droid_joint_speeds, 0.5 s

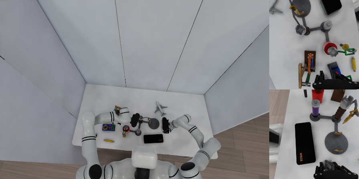R joints 32 85 -120 -78 -110 -72 120, 318 -211 55, 2 25 -97, 100 -7 0, 36. L joints -80 -83 150 85 104 80 -147, 362 146 168, 16 17 -97, -92 37 -9, 30. Camera 27 21 1349, 46 1 -89, 1 -100 -1

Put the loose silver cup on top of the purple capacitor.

[0.18, 0.21, -0.07, -0.34, -0.30, -0.16, 0.88, 1.00, 0.38, 0.35, -0.08, 0.74, 0.10, 0.02, -0.30, 0.52]
